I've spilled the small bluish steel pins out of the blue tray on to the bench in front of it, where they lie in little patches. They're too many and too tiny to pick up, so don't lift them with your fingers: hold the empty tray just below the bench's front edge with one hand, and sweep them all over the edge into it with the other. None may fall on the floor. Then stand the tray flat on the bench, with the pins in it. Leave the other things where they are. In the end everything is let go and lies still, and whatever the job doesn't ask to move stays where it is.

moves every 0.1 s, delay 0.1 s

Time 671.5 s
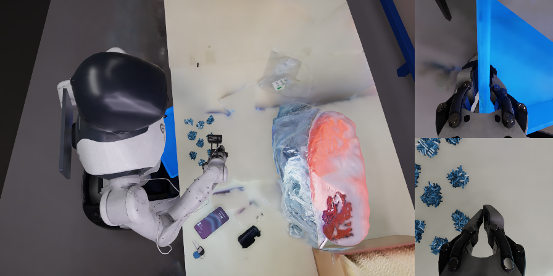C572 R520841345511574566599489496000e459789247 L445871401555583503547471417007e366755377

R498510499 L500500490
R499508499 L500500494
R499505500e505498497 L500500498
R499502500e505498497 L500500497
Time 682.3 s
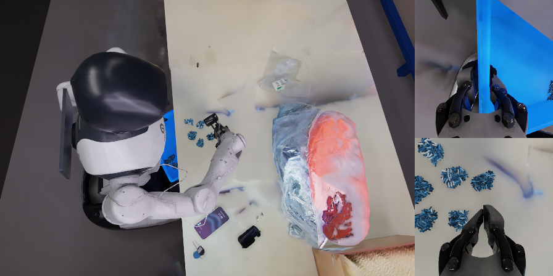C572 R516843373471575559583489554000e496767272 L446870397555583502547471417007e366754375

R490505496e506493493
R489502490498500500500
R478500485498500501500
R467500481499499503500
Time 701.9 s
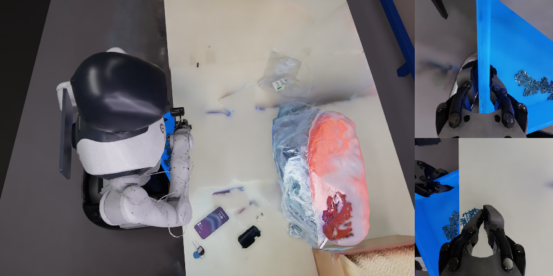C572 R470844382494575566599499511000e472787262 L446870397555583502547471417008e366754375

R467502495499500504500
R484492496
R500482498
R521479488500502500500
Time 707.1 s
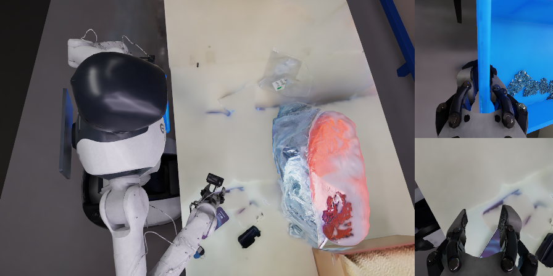C572 R515815292524575561593500463060e453737197 L420861455552583479510470405008e371745423

L499448501e487445507
L498453499
L506464500
L515472502
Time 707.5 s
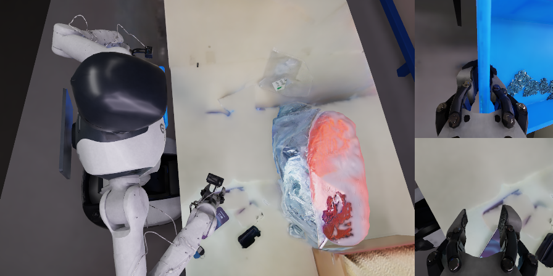C572 R515815292524575561593500463060e453737197 L421842455552583479510470405008e367728424

L529483501e498498497
L540491501e500510499
L557494501
L566496501
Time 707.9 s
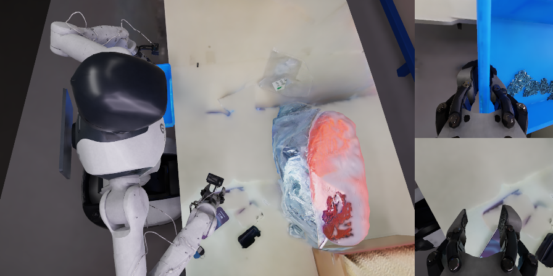C572 R515815292524575561593500463060e453737197 L433836455551584479511470405008e367726425

L569497498e516526516
L567499495e518530514
L567498488
L565498482
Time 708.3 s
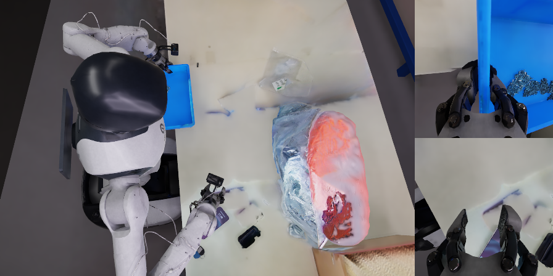C572 R515815292524575561593500463060e453737197 L459836454551584480511471405008e374735431

L557500470
L554501464
L551501455
L550501451e524528505
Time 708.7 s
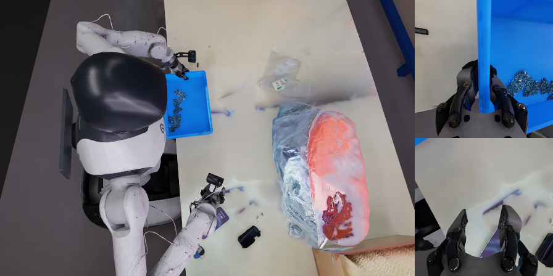C572 R515815292524575561593500463060e453737197 L481837443551584480511471405008e383742438

L546501452e524530502
L543501455
L534502466
L526503474
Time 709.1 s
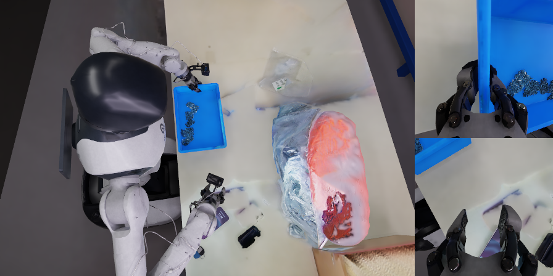C572 R515815292524575561593500463060e453737197 L497839425551583480511470405008e392752439

L515508487
L507512495
L502512500
L502508501
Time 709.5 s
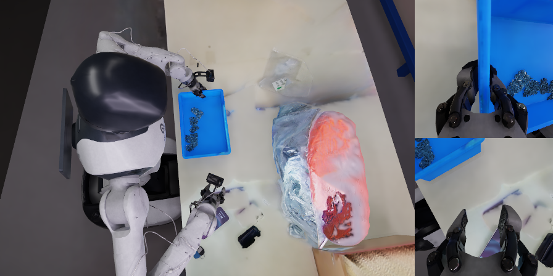C572 R515815292524575561593500463060e453737197 L502842419552583479510470405008e397757439

L502503501
L501501502
L500501502
L500501502
L500502502
L500502502
L500501502
L500501502
L500501502
L500501502
L500501502
L500501502
L500501502
L500501502501499501526
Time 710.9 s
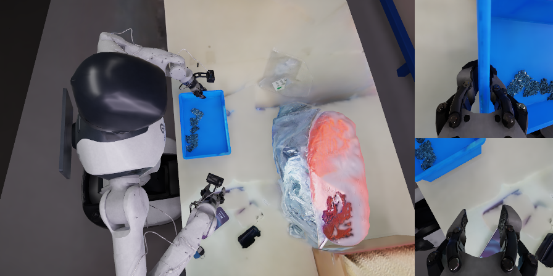C572 R515815292524575561593500463060e453737197 L502843419552583479509470405008e397758438

L500501502501499501526
L500501501500500500520
hold
hold
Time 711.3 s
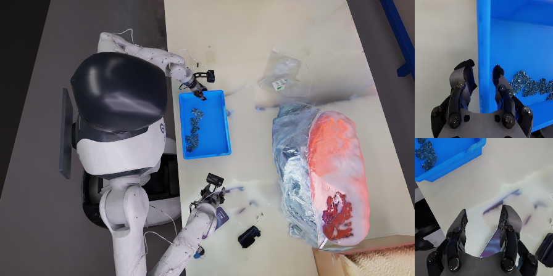C572 R515815292524575561593500463060e453737197 L503843419552583479510470405032e397758438

hold
hold
L497491501500500500507
L494483502500500500507
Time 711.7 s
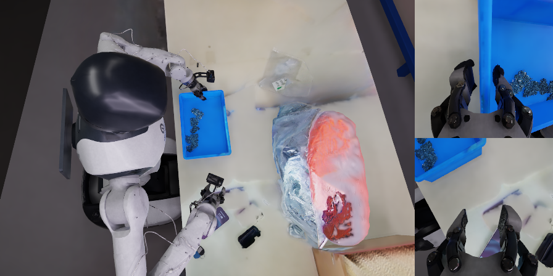C572 R515815292524575561593500463060e453737197 L502843419552583479510470405033e397757439

L489468506501500500521
L484458509501500500518
L478457518501500500515
L472461527500500500506
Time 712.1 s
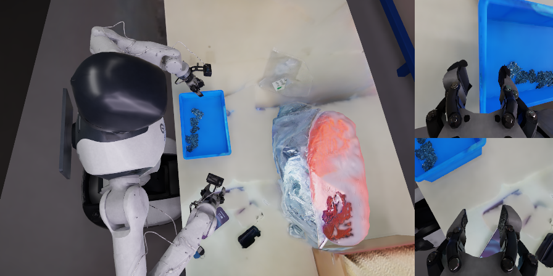C572 R515815292524575561593500463060e453737197 L497830422552583480510470405055e390750440

L477473525501500500505
L484483519
L492491508e491499493
L498497503e496502495
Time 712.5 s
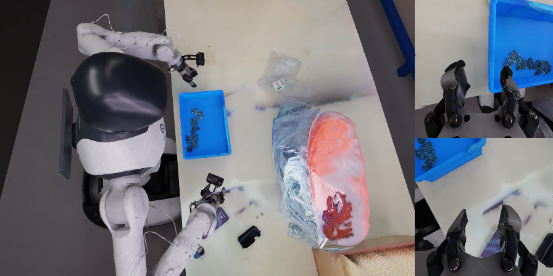C572 R515815292524575561593500463060e453737197 L489820430551583480510471405060e382743437

hold
hold
hold
hold
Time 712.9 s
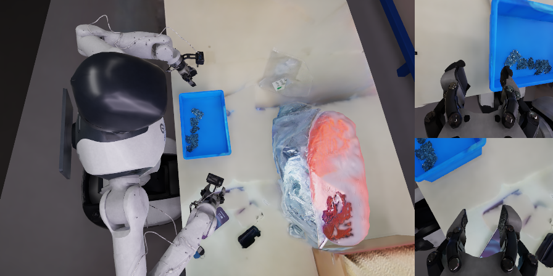C572 R515815292524575561593500463060e453737197 L489820431551583480510471405060e381743436

hold
hold
hold
hold
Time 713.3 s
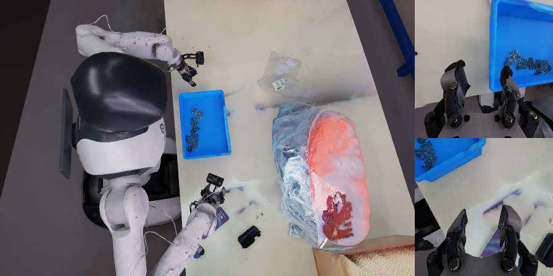C572 R515815292524575561593500463060e453737197 L489820431552583480510471405060e381743436

hold
hold
hold
hold
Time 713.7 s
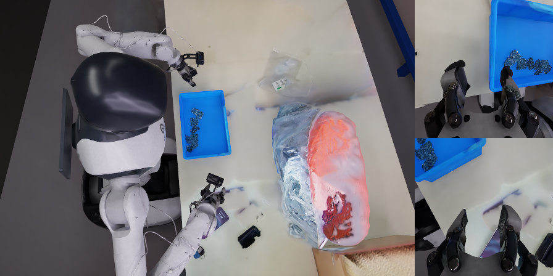C572 R515815292524575561593500463060e453737197 L489820431552583480510471405060e381743436

hold
hold
hold
hold
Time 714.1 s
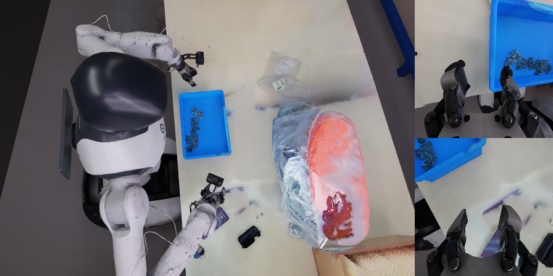C572 R515815292524575561593500463060e453737197 L489820431552583480510471405060e381743436

done
